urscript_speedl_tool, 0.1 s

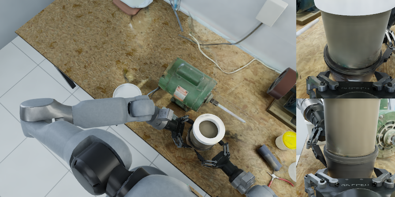R 241 974 181, -57 29 77, 81 0 59, 100. L 206 975 205, 78 58 -23, -27 -2 -96, 98. Camera 1034, 0 93 37, 100 0 0

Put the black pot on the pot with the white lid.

speedl(in_tool([0.047, 0.003, -0.010, 0.00, 0.00, 0.00]), a=5) # right
rq_move(105) # right
speedl(in_tool([0.038, 0.002, -0.027, 0.00, 0.00, 0.00]), a=5) # left
rq_move(110) # left
